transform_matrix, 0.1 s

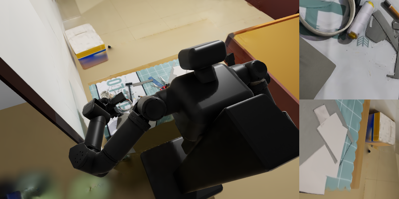R 255 -325 149, 78 23 -58, 28 -96 -1, 107. L 241 331 36, 4 -44 -90, -100 -9 0, 1. Camera -285 345 1006, 49 -20 -85, -38 -93 0
right matrix: 0.564 0.278 0.778 0.255 0.154 -0.961 0.232 -0.325 0.811 -0.011 -0.584 0.149; gripper: 0.107
left matrix: 0.083 -0.996 0.040 0.241 -0.894 -0.092 -0.438 0.331 0.440 0.001 -0.898 0.036; gripper: 0.001

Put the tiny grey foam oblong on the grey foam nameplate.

left matrix: 0.085 -0.996 0.040 0.241 -0.894 -0.094 -0.438 0.332 0.440 0.001 -0.898 0.031; gripper: 0.000
